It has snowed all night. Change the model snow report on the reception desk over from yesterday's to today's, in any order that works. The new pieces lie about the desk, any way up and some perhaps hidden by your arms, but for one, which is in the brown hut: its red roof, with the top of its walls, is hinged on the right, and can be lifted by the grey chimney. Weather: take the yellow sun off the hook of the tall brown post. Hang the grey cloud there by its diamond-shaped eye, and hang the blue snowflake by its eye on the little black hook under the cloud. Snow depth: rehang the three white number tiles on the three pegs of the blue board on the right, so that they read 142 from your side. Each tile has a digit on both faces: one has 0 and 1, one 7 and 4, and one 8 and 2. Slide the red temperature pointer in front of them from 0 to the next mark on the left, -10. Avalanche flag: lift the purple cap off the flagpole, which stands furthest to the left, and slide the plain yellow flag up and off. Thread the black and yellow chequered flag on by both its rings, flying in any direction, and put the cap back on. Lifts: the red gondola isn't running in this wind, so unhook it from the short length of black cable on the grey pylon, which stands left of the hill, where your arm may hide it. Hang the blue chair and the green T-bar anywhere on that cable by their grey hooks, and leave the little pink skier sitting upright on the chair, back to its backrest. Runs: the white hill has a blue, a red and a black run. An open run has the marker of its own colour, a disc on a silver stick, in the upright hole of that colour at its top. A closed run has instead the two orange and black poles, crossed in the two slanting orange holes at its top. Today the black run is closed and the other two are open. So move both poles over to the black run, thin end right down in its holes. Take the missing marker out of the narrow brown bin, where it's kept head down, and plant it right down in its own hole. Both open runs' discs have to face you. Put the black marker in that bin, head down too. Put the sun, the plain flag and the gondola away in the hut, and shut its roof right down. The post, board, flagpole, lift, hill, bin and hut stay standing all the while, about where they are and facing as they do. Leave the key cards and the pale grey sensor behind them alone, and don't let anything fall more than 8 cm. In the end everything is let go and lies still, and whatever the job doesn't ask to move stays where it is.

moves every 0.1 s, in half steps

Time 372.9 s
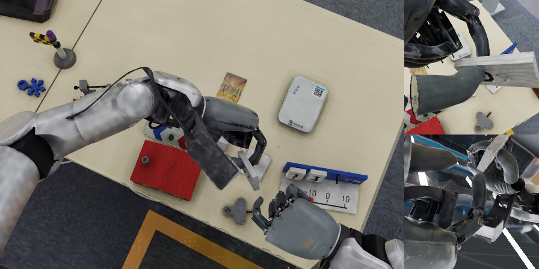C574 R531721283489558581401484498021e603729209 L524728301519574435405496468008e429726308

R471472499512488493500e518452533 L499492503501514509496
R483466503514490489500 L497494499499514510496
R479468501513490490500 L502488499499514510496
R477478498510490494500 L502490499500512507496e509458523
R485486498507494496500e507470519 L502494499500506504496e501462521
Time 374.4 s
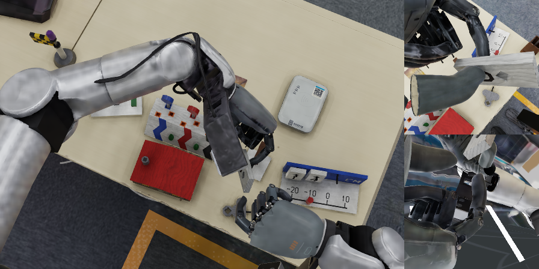C574 R526715282485551585401492488021e606718217 L523722299481572433403475501008e440703317

hold
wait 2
R499506510
R498512520499498498500
R497514525
R496512524
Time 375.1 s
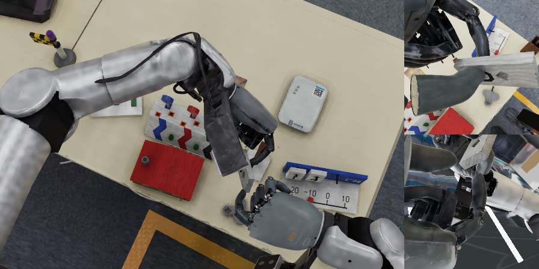C574 R525717286485551585401492487021e604719219 L523722299480572433403475501008e441703317

R497508514
R497506511
R497508511
R497508511
R499508510
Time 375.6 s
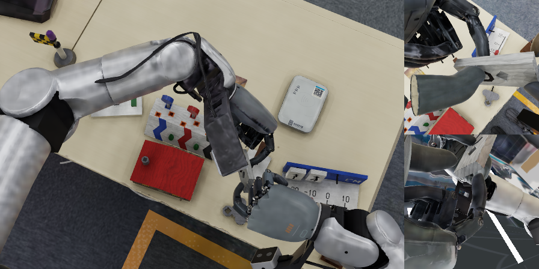C574 R525718289485551585401492487021e602719221 L523722299480572433403475501008e441703317

R500506507
R495502503499500498491
R491498501499500498491
R494498501
R496498500500500500495
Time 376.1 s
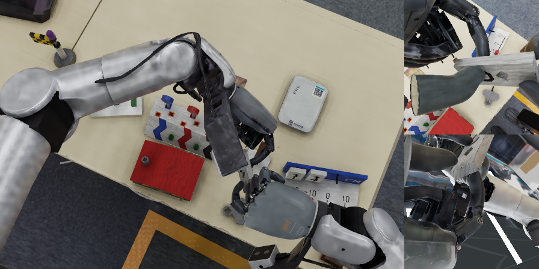C574 R524718290486552584401493488016e602719222 L523722299480572433403475501008e441703317

R496498500
R496498500500500500488
R498498501501500502490
R500500500500500500495
hold
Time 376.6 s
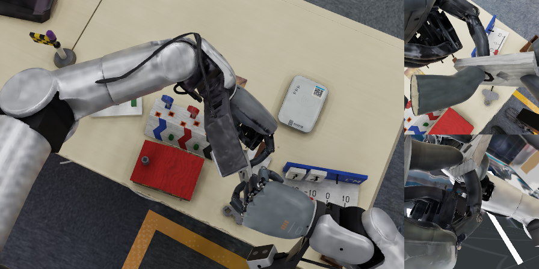C574 R523718290486552584401492488003e601719223 L523722299480572433403474501008e441703317

hold
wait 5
L500500500500498500514
L500500500500498500510
L498498501500500500515
L496496500500502500511
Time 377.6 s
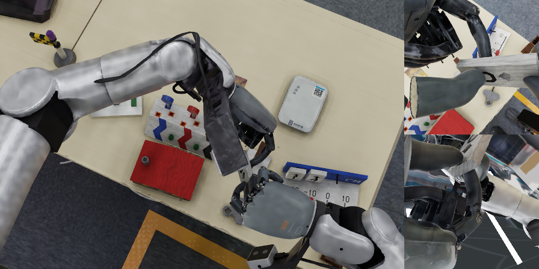C574 R523718290486552584401493488003e601719223 L523722300481572433403474500016e440702318

L500484512500500500507e503474505
L506472522e510464505
L509470530
L510470527
L507482515
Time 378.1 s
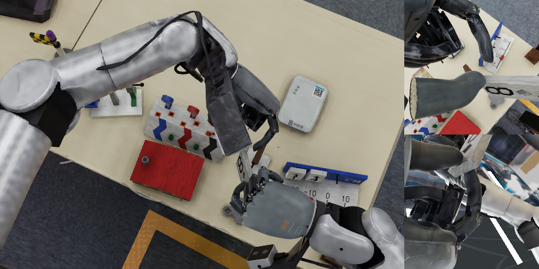C574 R523718290486552584401493488003e602719222 L524715306481572433403475500018e443696318

L506494501
L501502494
L500502496
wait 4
R517516501493512504500
R533532501485524509500
R541544498480528513500
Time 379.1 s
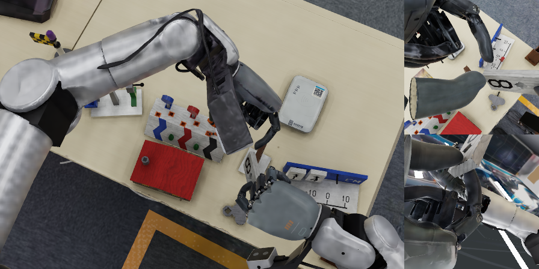C574 R527722290492557582401488499003e603721219 L524715306481572433403475500018e443695318

R541544498480528513500
R541542498480528513500
R541542498480528513500
R541542498480528513500
R541542498480528513500
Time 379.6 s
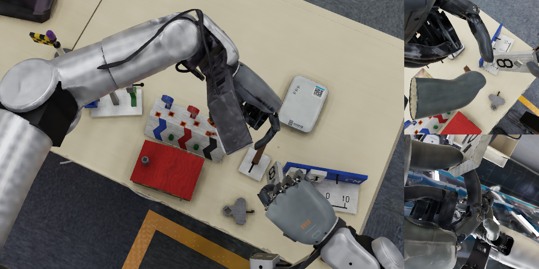C574 R537732290505570571406479527003e605727209 L524715306481572433403475500018e443696318

R541542498479528511500
R541544498479528511500e495526465
R541542498481528512500e493526466
R535548495480528513500
R537542496480528513500
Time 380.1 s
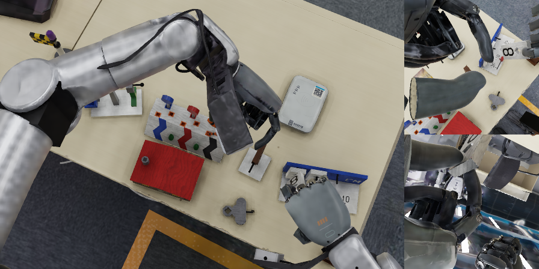C574 R548742291513583555419477554003e604731201 L524715306481572433403475500018e443696318

R538540497480526513500
R538542497480528513500
R539542499480528513500
R539542499480528513500
R541542498479528511500
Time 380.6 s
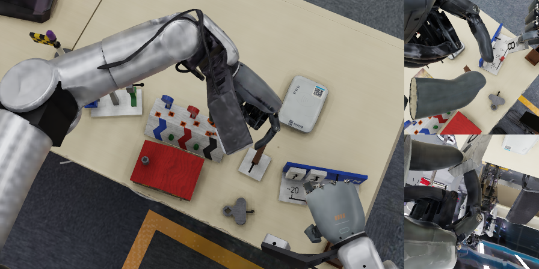C574 R558752291514592536439480576003e603734197 L524715306481572433403475500018e443696318

R538544497479528511500
R539542499481528512500
R538542500481528512500
R538542500480528513500
R535542500480528513500
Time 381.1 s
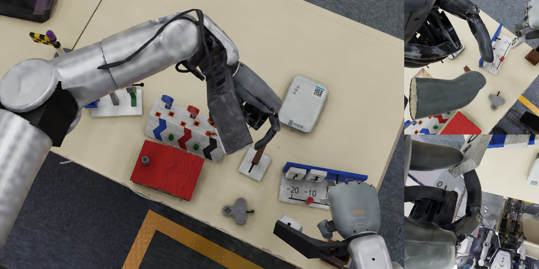C574 R569762291511598515463490592003e601737195 L524715306481572433403475500018e443696318

R535540500480528513500
R534542502480526513500
R535542504481526512500e471526502
R531548512482528513500e460532511
R517558513481526514500
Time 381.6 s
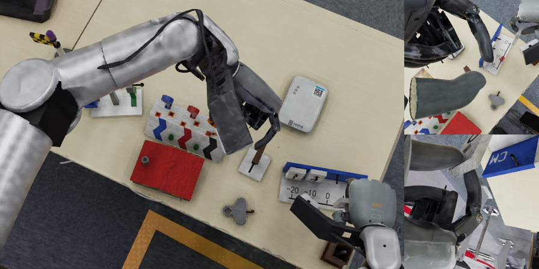C574 R579773292502600496488504599003e595742196 L524715306481572433403475500018e443696318

R506536510487514510500
R496522521496506505500
R493520528e469514526
R489518528498502501500e466516525
R487518520
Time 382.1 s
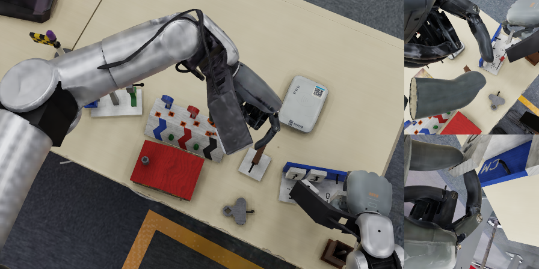C574 R579779297499600491494509599003e589745202 L524715306481572433403475500018e443696318

R489514516499502503500
R495510515
R494508513
R496506509
R496504509498500501500
